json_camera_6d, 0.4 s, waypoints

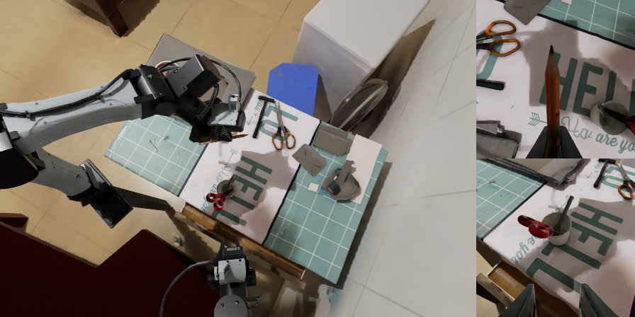R -20 207 645, -10 -72 69, 99 -11 2, 32. L -26 -55 674, 59 41 70, -18 91 -38, 7. Camera 815, 0 -22 -97
{"right": {"position": [-0.020, 0.207, 0.645], "rotation": [-0.061, -0.689, -0.722, 0.994, -0.111, 0.022], "gripper": 0.032}, "left": {"position": [-0.026, -0.055, 0.674], "rotation": [0.788, -0.100, -0.607, -0.179, 0.907, -0.382], "gripper": 0.007}}

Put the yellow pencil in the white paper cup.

{"right": {"position": [-0.020, 0.207, 0.645], "rotation": [-0.061, -0.690, -0.722, 0.994, -0.111, 0.022], "gripper": 0.032}, "left": {"position": [-0.005, -0.009, 0.626], "rotation": [0.622, -0.087, -0.778, -0.314, 0.883, -0.349], "gripper": 0.000}}
